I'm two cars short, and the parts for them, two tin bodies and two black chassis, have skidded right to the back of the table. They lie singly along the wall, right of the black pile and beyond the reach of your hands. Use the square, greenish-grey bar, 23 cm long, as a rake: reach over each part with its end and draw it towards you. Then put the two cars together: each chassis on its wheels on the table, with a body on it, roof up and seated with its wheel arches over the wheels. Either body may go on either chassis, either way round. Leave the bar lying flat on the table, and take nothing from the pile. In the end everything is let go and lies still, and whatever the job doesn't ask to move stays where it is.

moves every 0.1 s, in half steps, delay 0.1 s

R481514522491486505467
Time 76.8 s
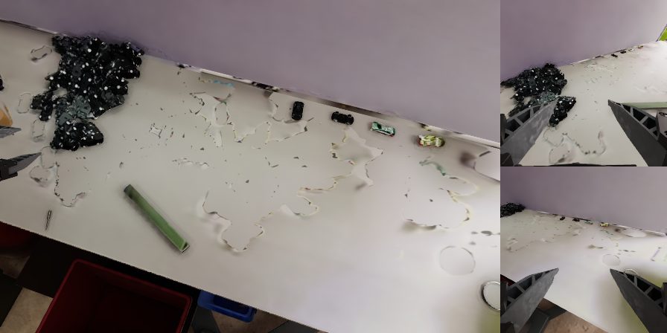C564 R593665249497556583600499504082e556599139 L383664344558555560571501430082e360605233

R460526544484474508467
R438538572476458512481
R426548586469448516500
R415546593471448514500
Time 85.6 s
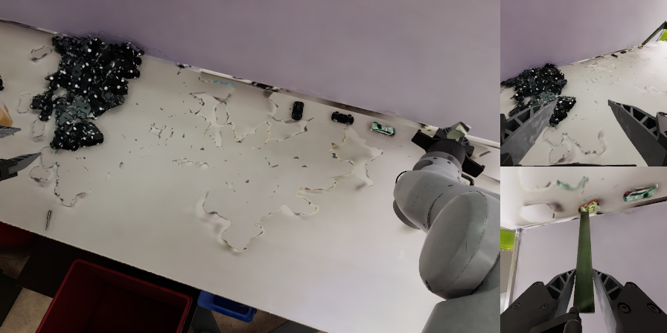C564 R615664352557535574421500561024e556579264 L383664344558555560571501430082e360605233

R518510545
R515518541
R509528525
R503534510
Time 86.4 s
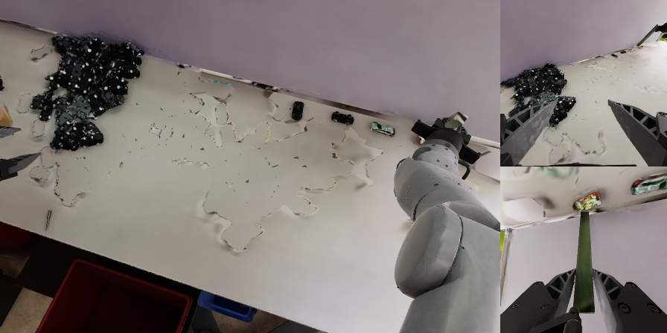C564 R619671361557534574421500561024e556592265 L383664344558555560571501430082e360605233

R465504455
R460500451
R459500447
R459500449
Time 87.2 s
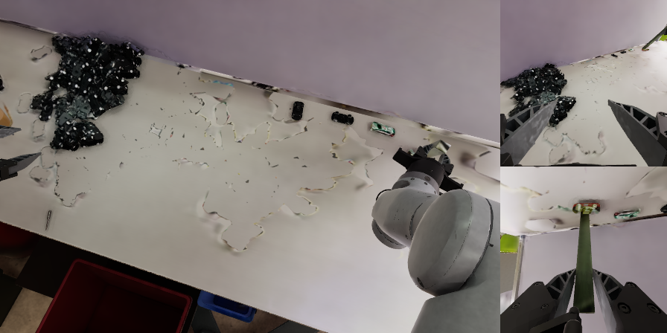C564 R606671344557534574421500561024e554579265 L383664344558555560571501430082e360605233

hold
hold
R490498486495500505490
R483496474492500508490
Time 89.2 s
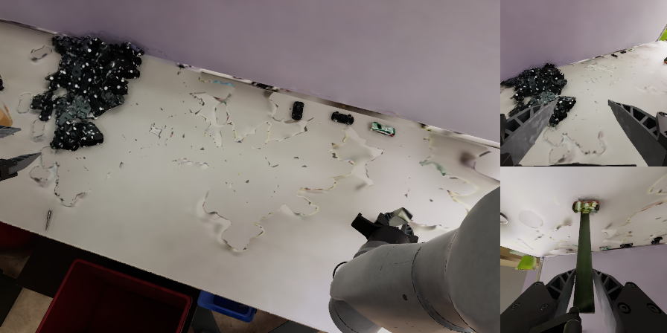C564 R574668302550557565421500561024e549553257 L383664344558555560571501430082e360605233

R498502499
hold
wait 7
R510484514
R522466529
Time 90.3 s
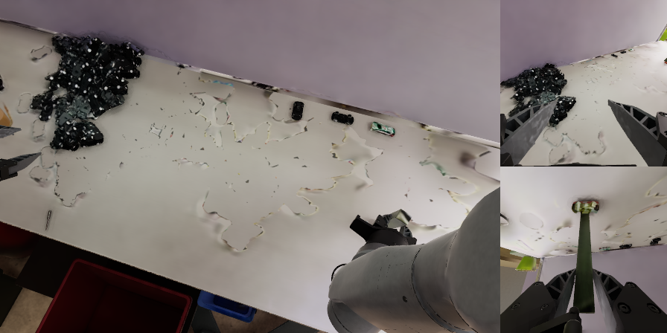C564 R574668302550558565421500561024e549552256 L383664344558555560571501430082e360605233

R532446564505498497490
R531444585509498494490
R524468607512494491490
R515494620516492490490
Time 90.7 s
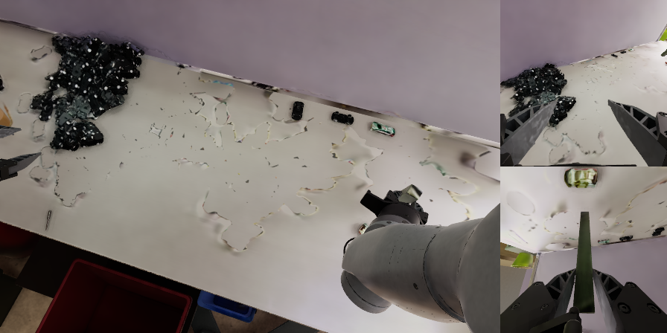C564 R580659318550554568420499559024e547550255 L383664344558555560571501430082e360605233

R511512619514492490490
R510518617512492491490
R510516617512492491490
R510518615514492490490
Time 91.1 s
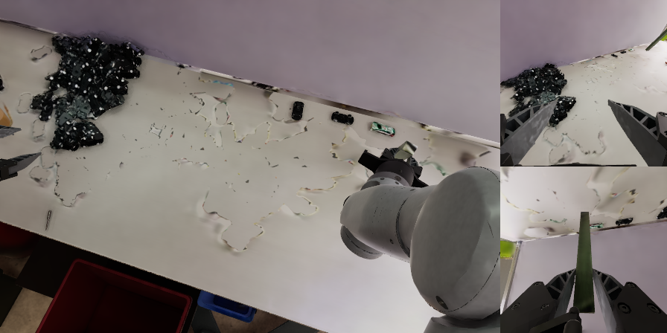C564 R582662342549544575416499555024e545562263 L383664344558555560571501430082e360605233

R509516597512492491490
R507516581508494492490
R507510558507496494490
R503506543505496497490
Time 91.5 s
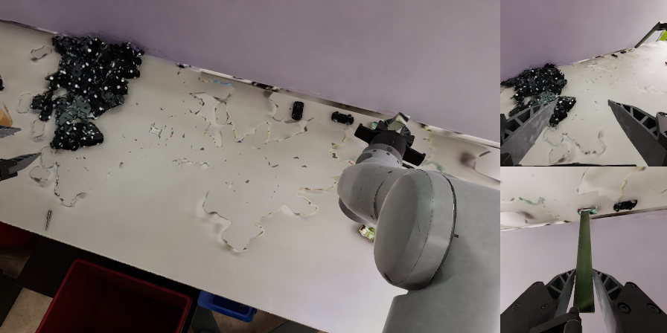C564 R584664358548536580414499551024e543573268 L383664344558555560571501430082e360605233

R504506522
R502500508
hold
hold
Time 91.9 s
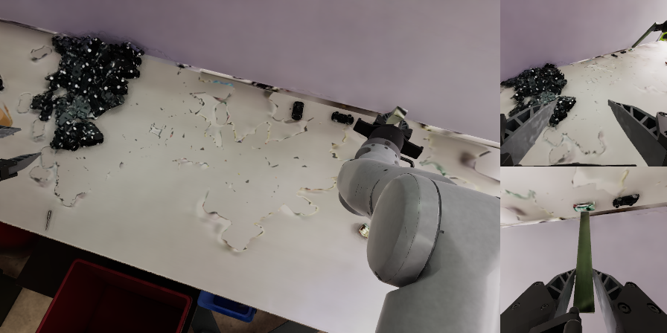C564 R584665362547535581414499550024e543577269 L383664344558555560571501430082e360605233

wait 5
R513500526
R527502549
R528512542
R521528525
R511538510
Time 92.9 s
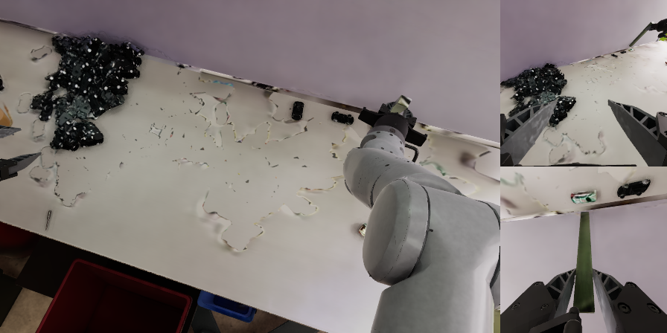C564 R588667370547534581413499550024e544584270 L383664344558555560571501430082e360605233

R504538501
R493526481
R483510467
R471500452496502501490
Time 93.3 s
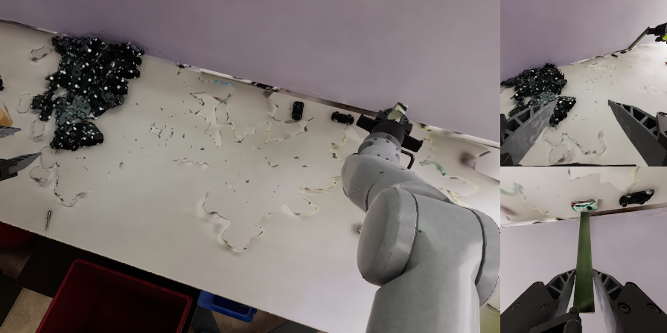C564 R588672368547534581414500550024e544587270 L383664344558555560571501430082e360605233

R464494443495502503490
R461492438493500504490
R460492436491500505490
R460492434491500506490
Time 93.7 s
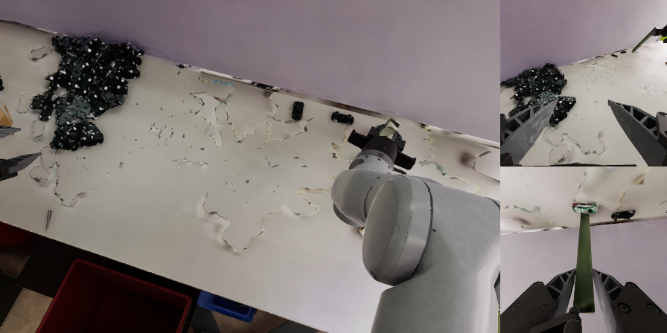C564 R581671356547538580414500551024e543577269 L383664344558555560571501430082e360605233

R460492434493500506490
R462492434493502504490
R460494434491502505490
R458494435493500506490
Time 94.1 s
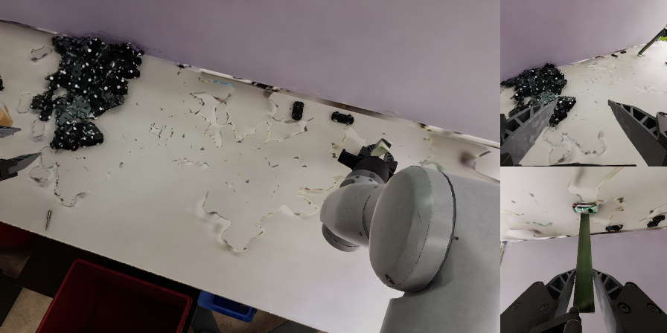C564 R573670343546544577414500551024e541568267 L383664344558555560571501430082e360605233

R460494434493500506490e502464485
R461494432491500505490
R462494434493500504490
R460494434493500504490
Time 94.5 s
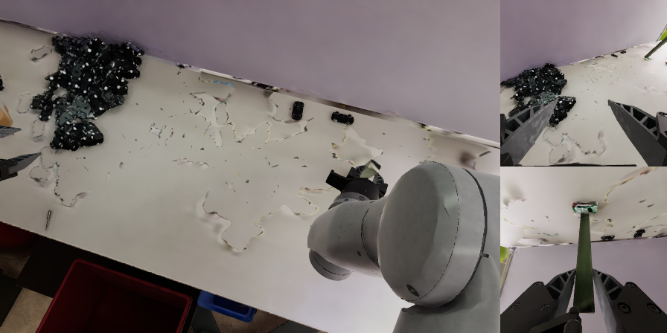C564 R565669329544550575414500551024e540561264 L383664344558555560571501430082e360605233

R459496432491500506490
R460496434491500506490
R462496436493502504490
R470496448495500503490
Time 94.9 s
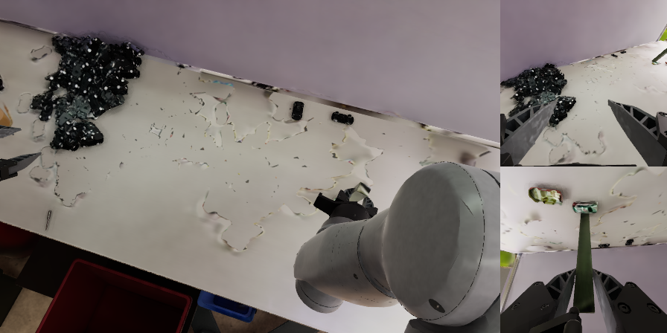C564 R557668315542555572414500551024e539556262 L383664344558555560571501430082e360605233

R475498461495500503490
R489498480
R494500493
hold
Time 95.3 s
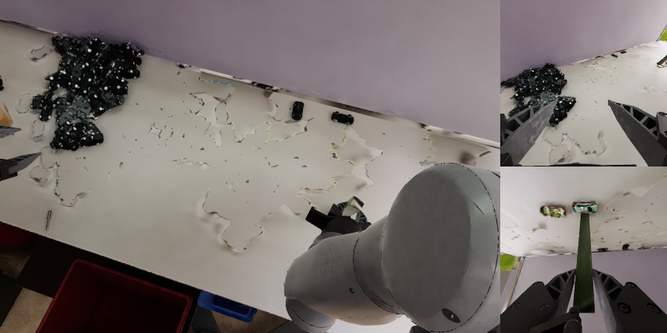C564 R553668309542557571414500551024e539553260 L383664344558555560571501430082e360605233

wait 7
R511482518
R521462534
R529452571510500499490
R527456592515498500490
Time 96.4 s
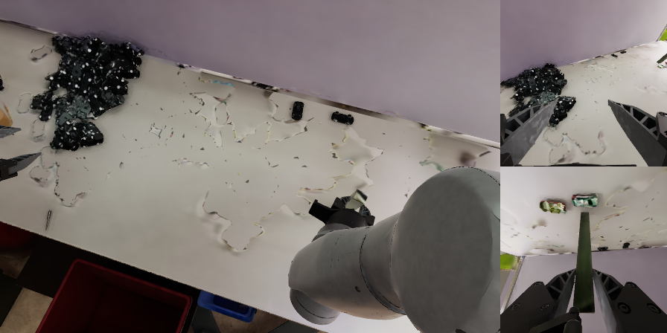C564 R555664313541558570414500551024e539551259 L383664344558555560571501430082e360605233

R521484610519498503490
R518508622526498503490
R513524621524498504490
R512524617521498503490
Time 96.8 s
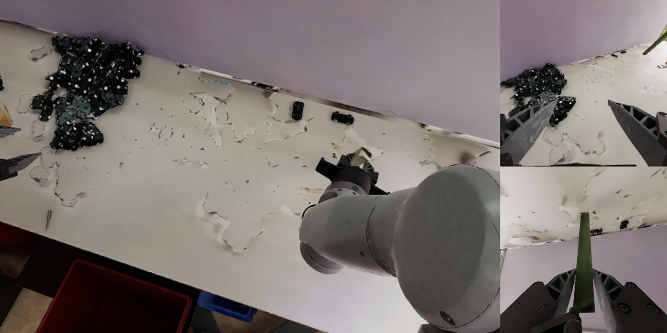C564 R558661336539547579413490548024e541557262 L383664344558555560571501430082e360605233

R509516620517496502490
R507514618512494499490
R499506604506494490490
R492506587499494482490
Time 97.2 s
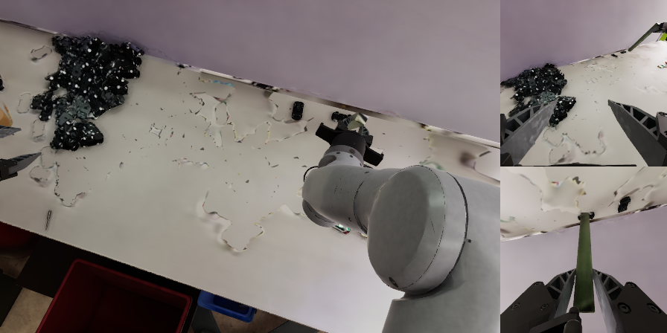C564 R561664360537539584412486545024e540570268 L383664344558555560571501430082e360605233

R483502554496496478490
R483500529496500478490
R487502512497500488490
R491500506
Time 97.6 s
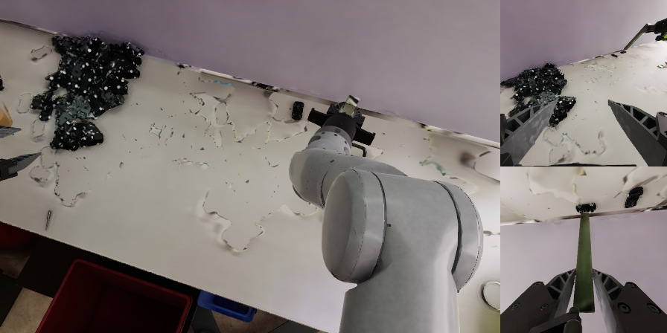C564 R558665370541536584410499545024e532577271 L383664344558555560571501430082e360605233

hold
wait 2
R514500527
R526502551
R524512545
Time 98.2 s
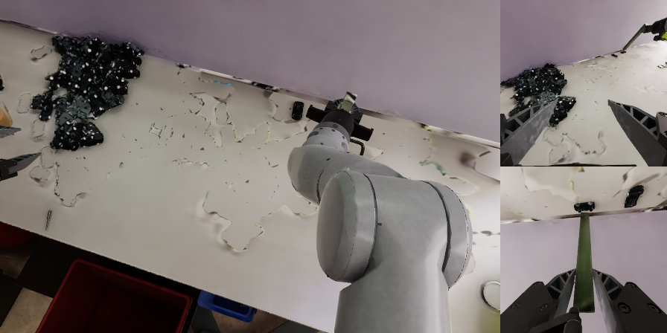C564 R559665374541536584410500544024e532580272 L383664344558555560571501430082e360605233

R518526528
R507538513
R503536503
R491522482
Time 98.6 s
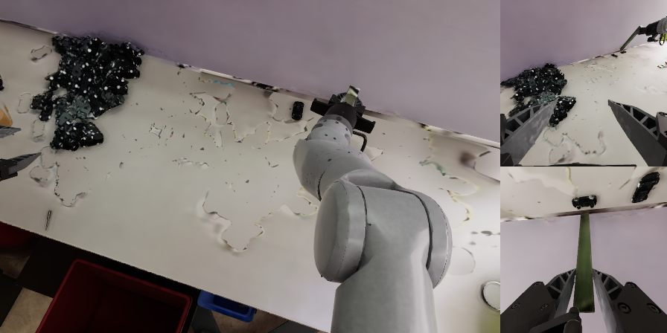C564 R562670379541536584410500544024e532588273 L383664344558555560571501430082e360605233

R482508463
R471496446496498501490
R466494433493498504490e508436492
R462492427491500505490e510436489
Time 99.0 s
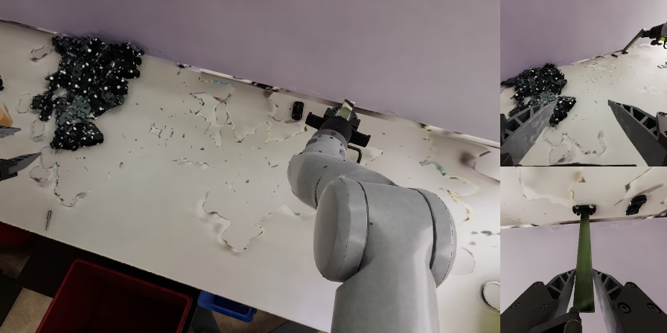C564 R557672369540538583410500543024e532582272 L383664344558555560571501430082e360605233

R465490424491500505490
R463490425491500505490
R463490425491500505490
R462490427491500505490
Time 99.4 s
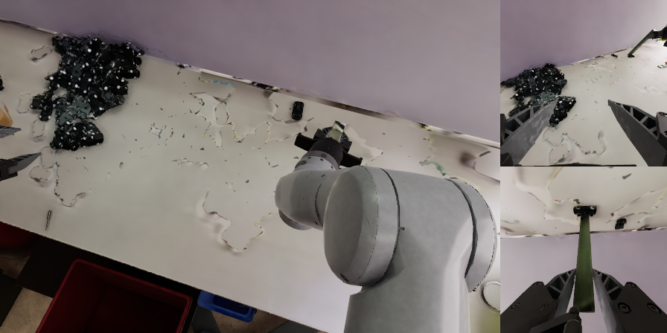C564 R550671355540544581410500544024e532572270 L383664344558555560571501430082e360605233

R462490427493500504490
R462492425493498504490
R461494423491498505490
R462492425491500505490
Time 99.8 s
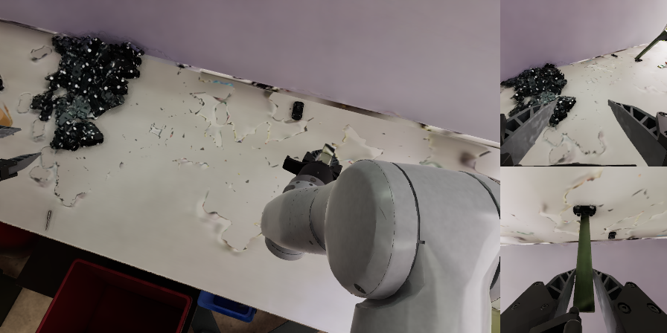C564 R542670337538550578410500544024e531563267 L383664344558555560571501430082e360605233

R462492427491500505490
R462494427493498504490e505474486
R462494427493498504490e505478488
R470496440493500504490
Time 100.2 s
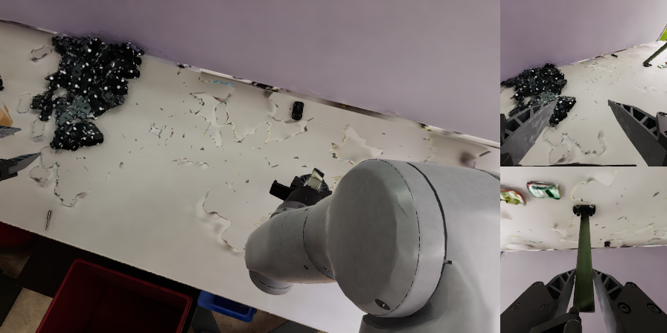C564 R534669322536556574410500544024e530558265 L383664344558555560571501430082e360605233

R476496455495500503490
R488496476
R496498493
hold
